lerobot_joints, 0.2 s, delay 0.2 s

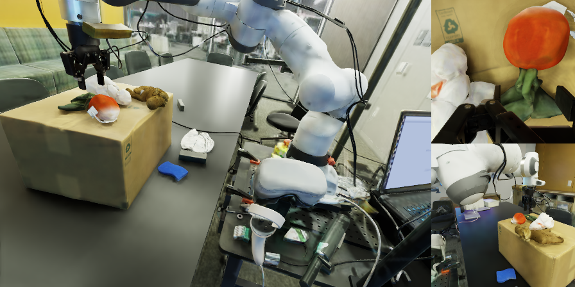R joints -35 62 80 -76 -59 93 42, 691 143 349, -1 -1 -100, 7 100 -1, 64. Camera 179 664 566, 17 -86 -49, -95 -28 15
{"j1.pos": -35.1, "j2.pos": 61.7, "j3.pos": 79.9, "j4.pos": -76.3, "j5.pos": -58.9, "j6.pos": 93.3, "j7.pos": 41.8, "grip.pos": 72}

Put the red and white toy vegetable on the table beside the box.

{"j1.pos": -35.6, "j2.pos": 64.7, "j3.pos": 77.8, "j4.pos": -79.5, "j5.pos": -61.1, "j6.pos": 98.2, "j7.pos": 43.2, "grip.pos": 72}
